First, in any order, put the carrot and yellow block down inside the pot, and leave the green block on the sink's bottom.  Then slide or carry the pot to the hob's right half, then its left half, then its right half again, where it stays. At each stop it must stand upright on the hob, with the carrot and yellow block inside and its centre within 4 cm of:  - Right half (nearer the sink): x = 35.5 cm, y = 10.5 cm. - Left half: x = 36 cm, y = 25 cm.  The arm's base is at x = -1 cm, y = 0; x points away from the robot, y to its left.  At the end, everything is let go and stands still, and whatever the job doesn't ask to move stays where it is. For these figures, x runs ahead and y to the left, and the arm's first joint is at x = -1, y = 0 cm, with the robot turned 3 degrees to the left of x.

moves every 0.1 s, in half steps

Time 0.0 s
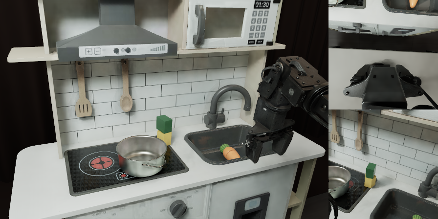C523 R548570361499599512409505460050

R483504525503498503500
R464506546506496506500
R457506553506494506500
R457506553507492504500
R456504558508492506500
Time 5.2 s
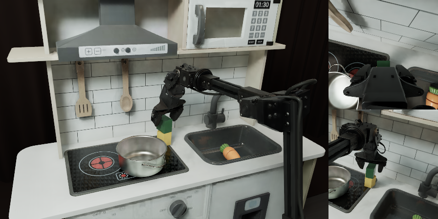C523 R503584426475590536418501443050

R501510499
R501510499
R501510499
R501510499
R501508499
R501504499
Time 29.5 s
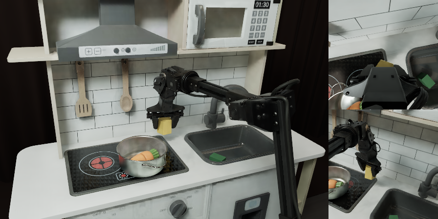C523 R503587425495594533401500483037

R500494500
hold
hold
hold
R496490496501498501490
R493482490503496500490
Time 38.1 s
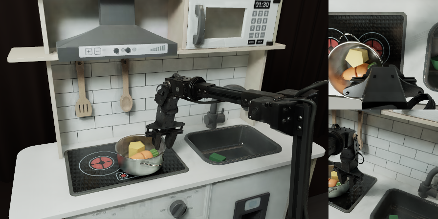C523 R502591403487599510408492462022

hold
hold
R500500500500500500484
R500500500501500501484
R500500500500500500494
hold
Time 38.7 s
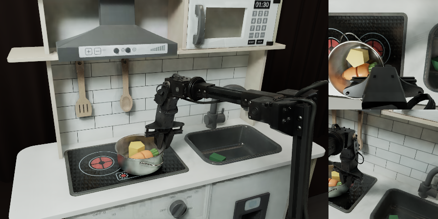C523 R502591404487599511408492462007

R515500516
R527500530
R532500533
R527504524
R520504517
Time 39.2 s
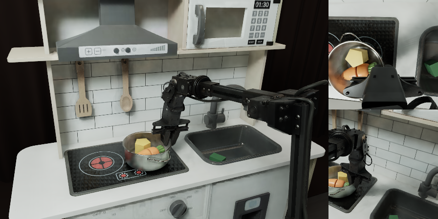C523 R506591408486598511408492461007

R520504517
R521504519
R518504516
R515502513
R517502511
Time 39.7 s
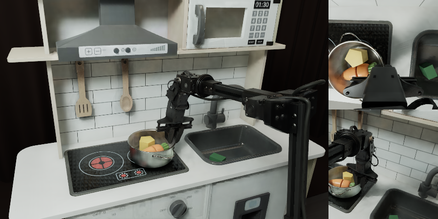C523 R509591411486598511408492461007

R518504513
R514504511
R511504506
R507502501
R507504501
R506502500
R506502500
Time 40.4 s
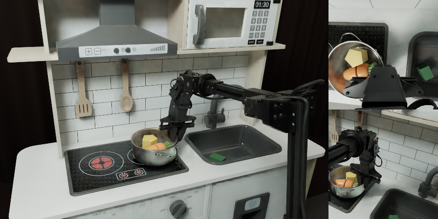C523 R510591413486598511408492461007

R504502501
R504504501
hold
hold
hold
R500500500500500500509
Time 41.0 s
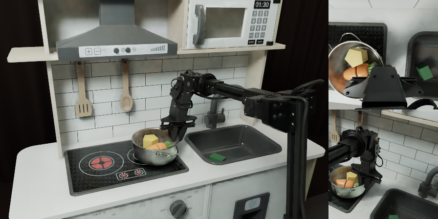C523 R511591413487599510408492461008

R500502500500500500509
R500500500500500500507
R497494500
R497496497
R499496499
R497496500
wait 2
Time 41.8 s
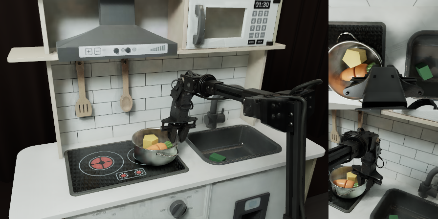C523 R511592413487599509408492462016

R500500500501500501490
R500498500501500501490
R470498490
R441500480
R428502473
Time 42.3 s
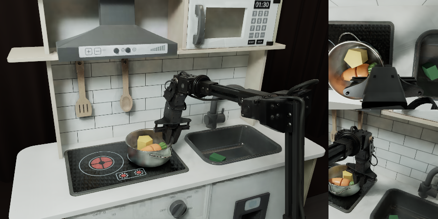C523 R505592411486599509408491462007

R446500483
R449500483
R438498480
R432498477
R451500481
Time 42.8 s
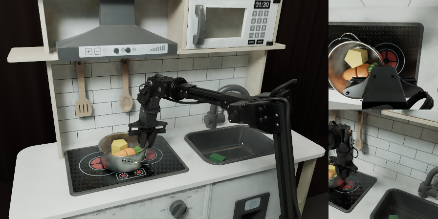C523 R490592405485598508409489461007

R462500487
R468498490
R468500490
R470500490
R476498493
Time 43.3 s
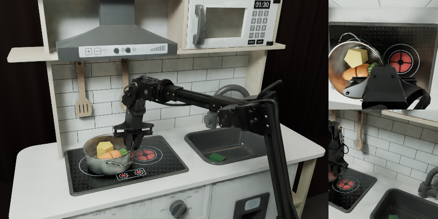C523 R483592403485599508409489461007

R483500494
R484498496
R484498496
R484498496
R486500497
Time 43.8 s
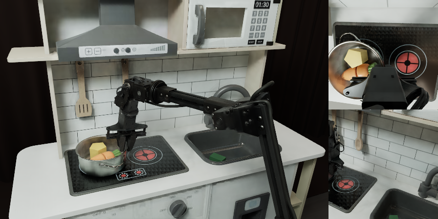C523 R479592401485599508409489461007

R489498497
R496498499
R500498500
hold
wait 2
R500498503501502499509
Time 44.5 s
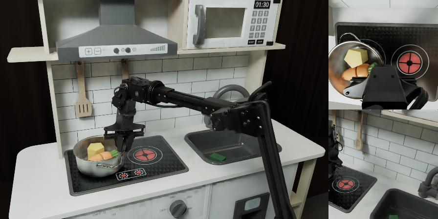C523 R478592401485599509409490461008

R500500500501502499509
R499500501500500500507
hold
hold
hold
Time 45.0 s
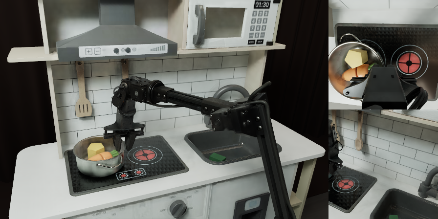C523 R478592401486599509408490461016

R500502500500500500490
R500500500500500500490
R527502510
R556502520
R572500530
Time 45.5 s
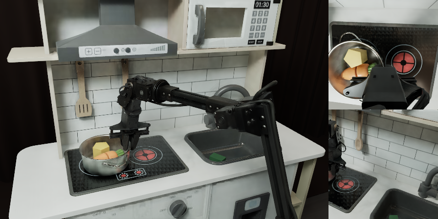C523 R483592403487599509409491460007

R558502527
R555498525
R562500523
R569502527
R551502523
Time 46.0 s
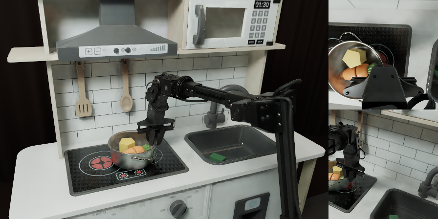C523 R498592410488599510408493461007

R542500517
R539502514
R538504516
R532504513
R527502510
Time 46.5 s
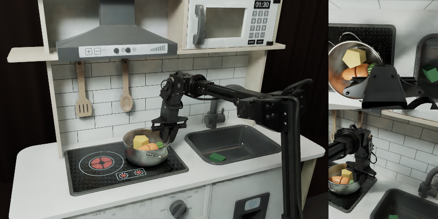C523 R506592413488599509408492461007

R521502507
R520504506
R518504504
R518504507
R520502506
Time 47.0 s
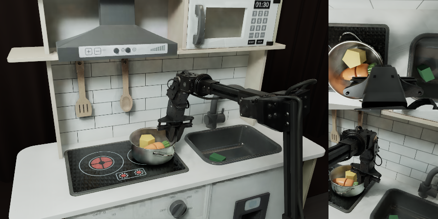C523 R509592414488599509408492461007

R514502503
R508504503
R504502501
R503504500
hold
R503502500
R503502500
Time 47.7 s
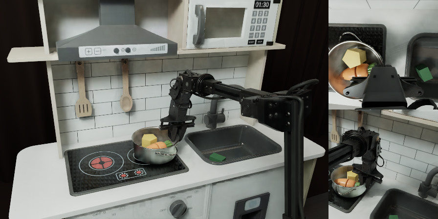C523 R511592414488599509408492462007

hold
hold
hold
hold
R501500501500500500540
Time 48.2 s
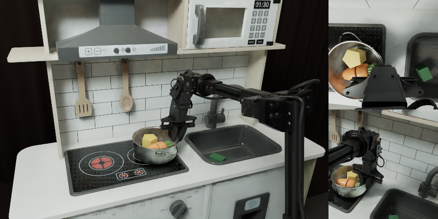C523 R511592414487599509408492462013

R501500501500500500540
R500464500500500500531
R496428499500500500512
R506412469
R520410435
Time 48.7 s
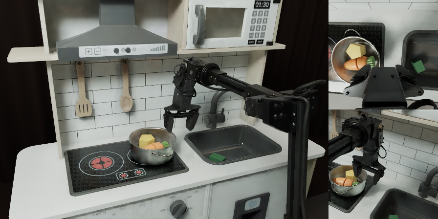C523 R513581411488599508408492462049

R513440451
R503474480
R499494493
R499500496
R499500496
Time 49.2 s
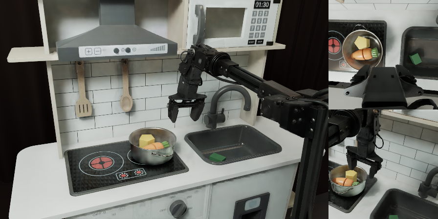C523 R514574407486598512408491461049

R499498496
hold
hold
hold
hold
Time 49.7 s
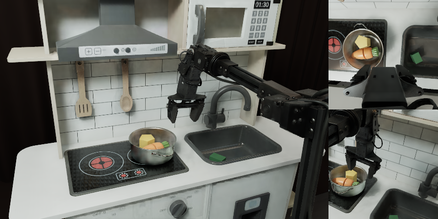C523 R514574406486598511408491462049

hold
hold
hold
hold
hold
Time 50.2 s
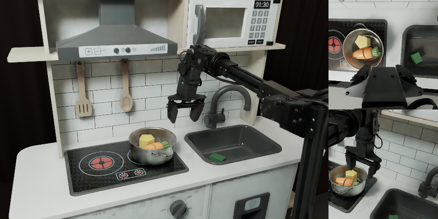C523 R514574406486598511408491462049

hold
hold
hold
hold
hold
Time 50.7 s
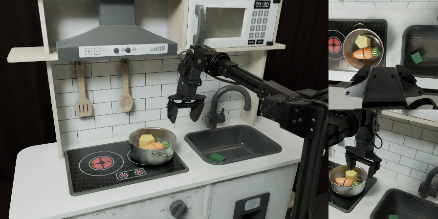C523 R514574406486598511408491462049

done
